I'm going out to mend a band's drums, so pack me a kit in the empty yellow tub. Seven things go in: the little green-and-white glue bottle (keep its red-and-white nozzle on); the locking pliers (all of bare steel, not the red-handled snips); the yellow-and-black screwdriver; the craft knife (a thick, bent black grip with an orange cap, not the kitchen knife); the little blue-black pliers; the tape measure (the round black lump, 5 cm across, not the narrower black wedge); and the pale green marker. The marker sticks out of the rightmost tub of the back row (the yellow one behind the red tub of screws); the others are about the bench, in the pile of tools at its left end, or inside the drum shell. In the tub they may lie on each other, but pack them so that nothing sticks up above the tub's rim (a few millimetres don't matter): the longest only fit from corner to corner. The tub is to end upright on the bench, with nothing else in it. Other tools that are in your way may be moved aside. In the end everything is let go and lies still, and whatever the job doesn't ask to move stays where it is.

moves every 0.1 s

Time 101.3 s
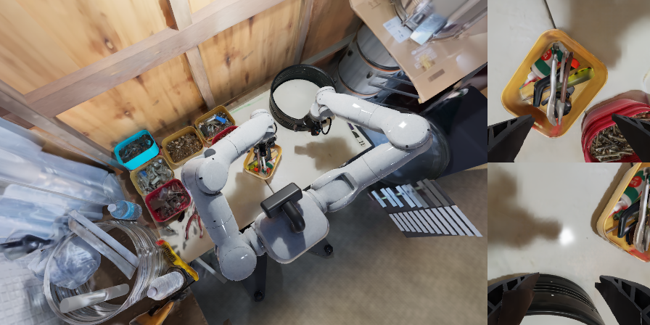C572 R574767376486599499401486494064e628665323 L519766351500600500402500480078e473668295

hold
hold
hold
hold
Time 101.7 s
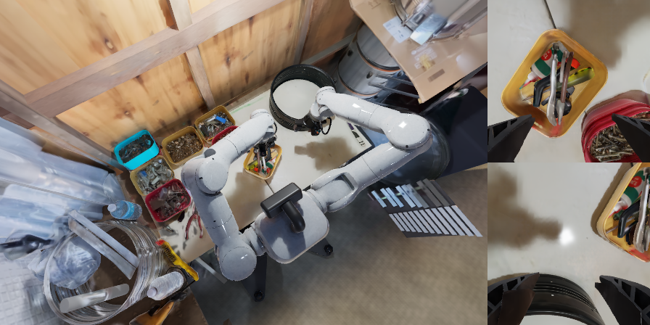C572 R574767376486599499401486494064e628665323 L519766351500600500402500480078e473668295

done
